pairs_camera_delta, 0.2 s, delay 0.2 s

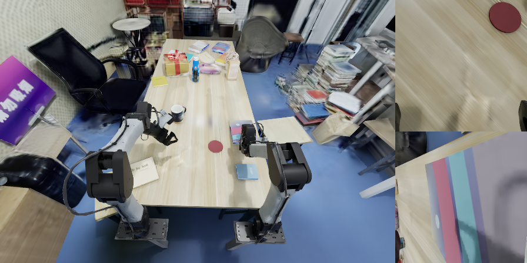R 288 24 945, 28 -24 93, -3 96 26, 98. L -142 19 810, 51 23 83, 71 44 -55, 98. Camera 802, 3 -64 -77

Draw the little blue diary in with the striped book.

R: position x=-7 y=+35 z=-31 rotation rx=-3.2 ry=-0.2 rz=+1.2 grip=+1 | L: position x=+0 y=+0 z=+0 grip=+1
